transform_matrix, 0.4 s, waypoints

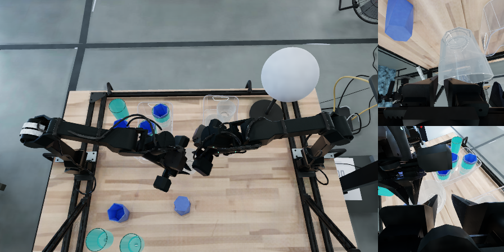R 2 -5 235, 18 61 -77, 92 -38 -9, 27. L -68 28 212, -23 -70 -67, 92 -39 9, 9. Camera -285 20 1018, 43 0 -90, -1 -100 -1
right matrix: 0.353 0.919 0.179 0.002 0.695 -0.385 0.608 -0.005 0.627 -0.090 -0.774 0.235; gripper: 0.027
left matrix: 0.325 0.916 -0.233 -0.068 0.592 -0.390 -0.705 0.028 -0.737 0.091 -0.670 0.212; gripper: 0.009

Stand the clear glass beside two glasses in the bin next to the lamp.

right matrix: 0.355 0.917 0.179 0.007 0.694 -0.387 0.607 0.011 0.626 -0.092 -0.774 0.213; gripper: 0.015
left matrix: 0.325 0.916 -0.234 -0.068 0.592 -0.390 -0.705 0.029 -0.737 0.091 -0.670 0.211; gripper: 0.000
